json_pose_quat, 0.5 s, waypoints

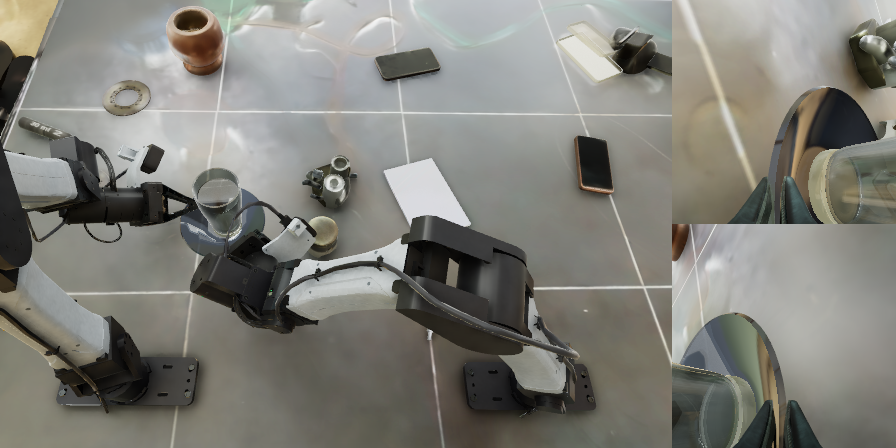R 238 135 34, 83 19 -52, -30 -64 -71, 8. L 297 262 36, 34 -76 -55, -27 -64 72, 7. Camera -84 25 720, 46 -4 -89, 1 -100 4
{"right": {"position": [0.238, 0.135, 0.034], "rotation": [0.276, -0.811, 0.322, -0.403], "gripper": 0.008}, "left": {"position": [0.297, 0.262, 0.036], "rotation": [0.420, 0.879, -0.049, 0.220], "gripper": 0.007}}

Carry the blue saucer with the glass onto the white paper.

{"right": {"position": [0.247, 0.110, 0.154], "rotation": [0.305, -0.793, 0.334, -0.408], "gripper": 0.002}, "left": {"position": [0.308, 0.241, 0.149], "rotation": [0.422, 0.866, -0.042, 0.264], "gripper": 0.002}}
